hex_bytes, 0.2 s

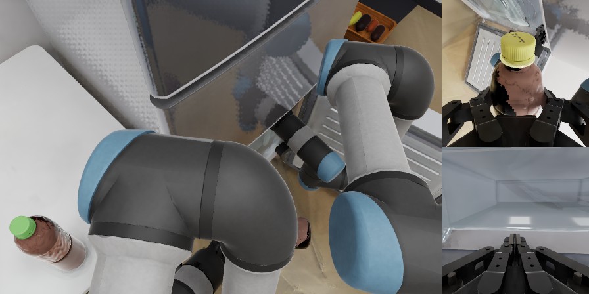R 110 903 625, -63 -1 77, -77 0 -63, 1. L 41 787 207, 55 45 70, -4 -82 57, 61. Camera 757, 0 89 46, 100 0 0

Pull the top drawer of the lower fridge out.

808805803800800800FFF800800800800800800BE7
